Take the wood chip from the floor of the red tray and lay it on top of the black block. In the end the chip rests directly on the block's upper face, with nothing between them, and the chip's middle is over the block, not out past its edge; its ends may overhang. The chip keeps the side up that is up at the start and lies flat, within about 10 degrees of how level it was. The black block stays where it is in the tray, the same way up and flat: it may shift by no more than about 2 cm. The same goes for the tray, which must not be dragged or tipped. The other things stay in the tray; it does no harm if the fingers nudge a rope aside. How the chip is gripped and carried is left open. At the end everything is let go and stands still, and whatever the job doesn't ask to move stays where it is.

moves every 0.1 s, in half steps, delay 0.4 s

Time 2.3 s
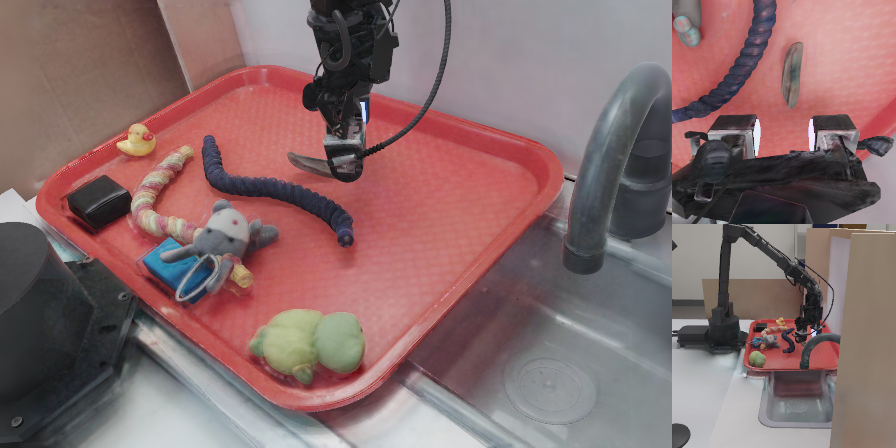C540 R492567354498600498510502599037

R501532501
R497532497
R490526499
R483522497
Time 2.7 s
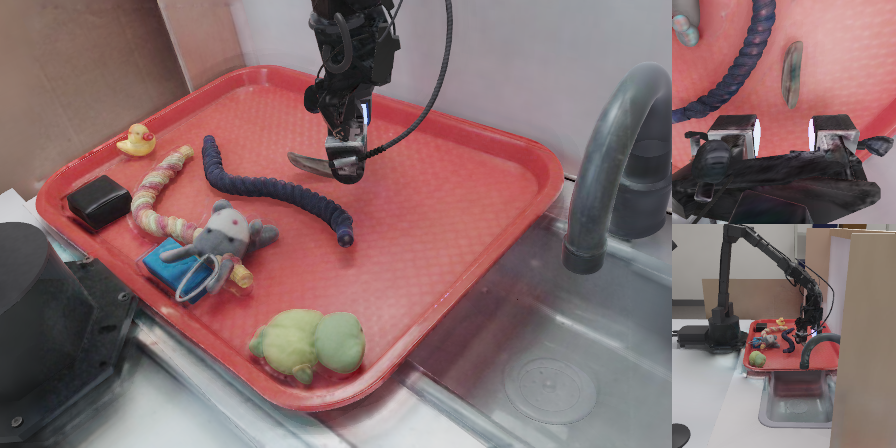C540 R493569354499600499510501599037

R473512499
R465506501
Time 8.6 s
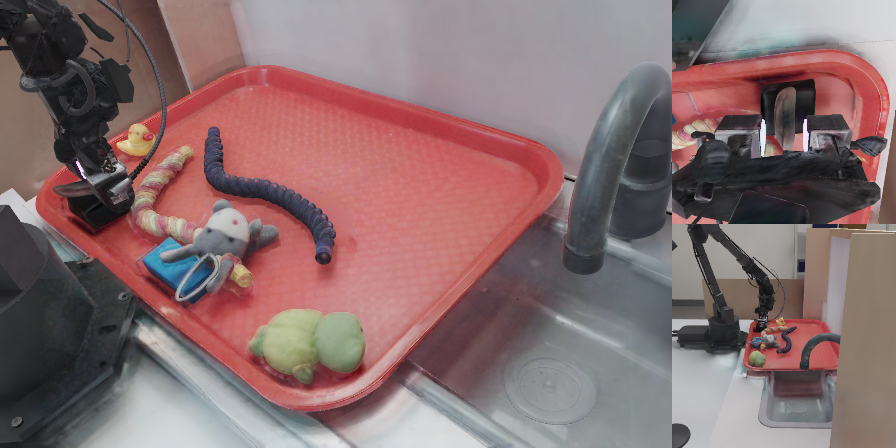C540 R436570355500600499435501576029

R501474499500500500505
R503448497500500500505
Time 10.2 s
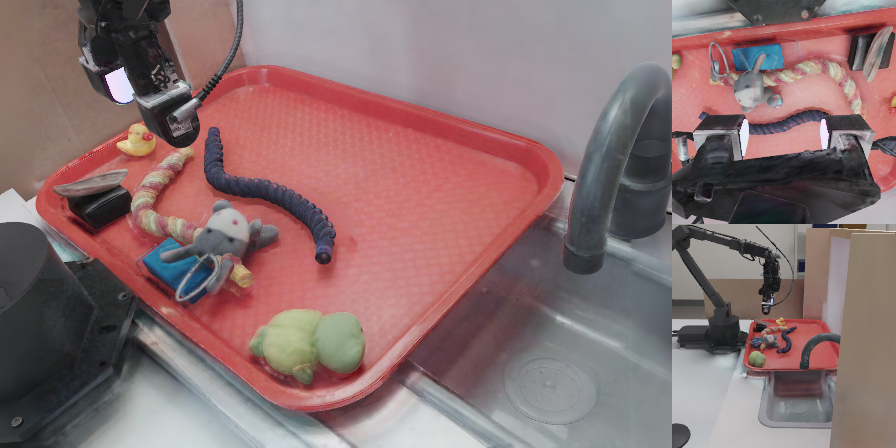C540 R459547341500600499434501576055

R501494501
R501496501
hold
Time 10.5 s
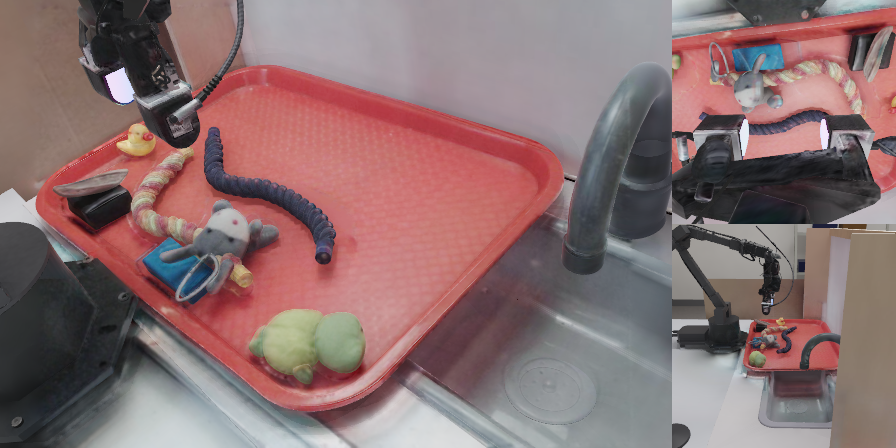C540 R459547341500600498435501576055

hold
hold
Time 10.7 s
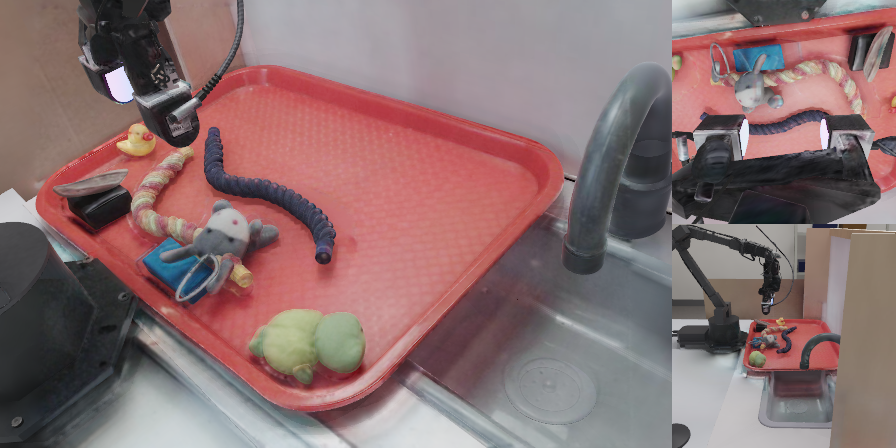C540 R459546341500600498435501576055

hold
hold
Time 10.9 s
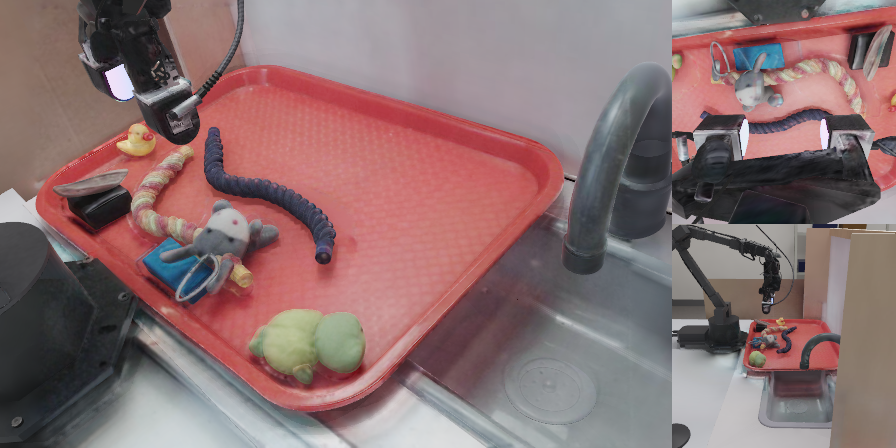C540 R460546341500600499435501576055

hold
hold
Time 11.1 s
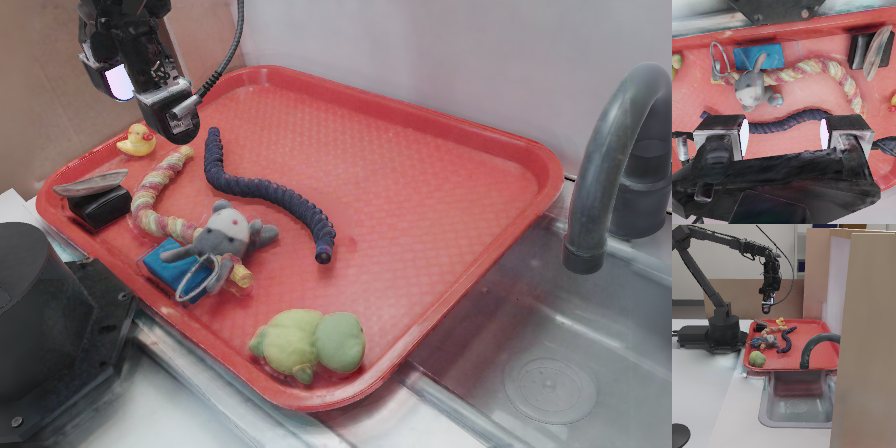C540 R460546341500600498435501576055

hold
hold
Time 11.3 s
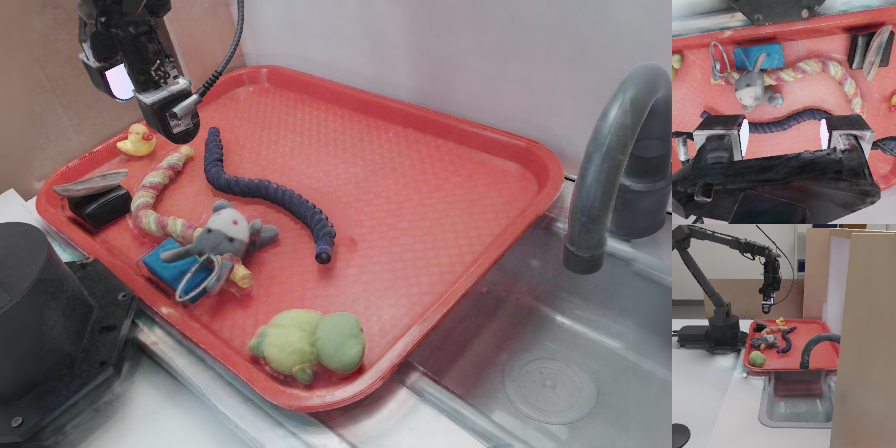C540 R460546341500600499435501576055

hold
hold
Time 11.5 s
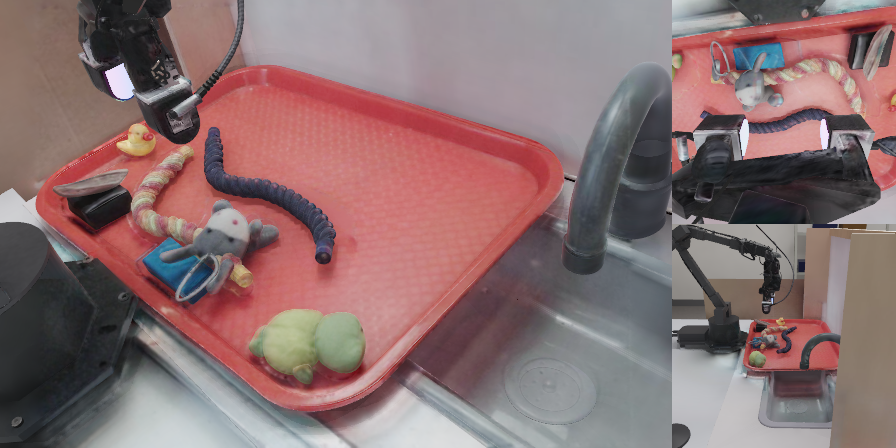C540 R460546341500600499435501576055

hold
hold
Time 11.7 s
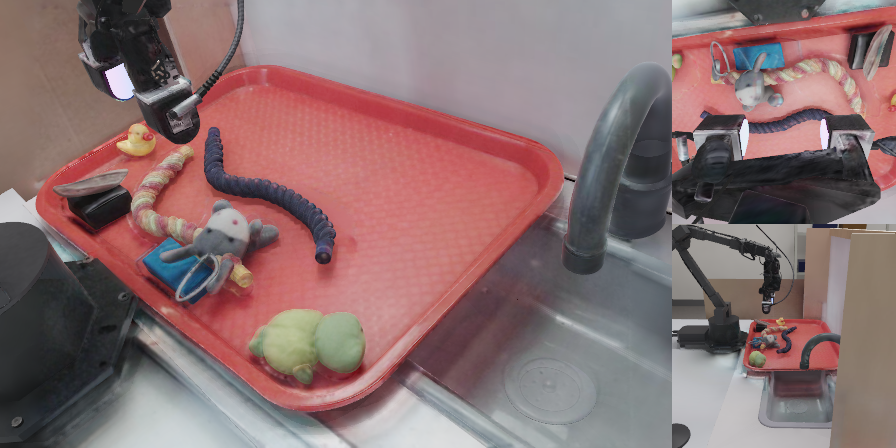C540 R460546341500600499435501576055

done
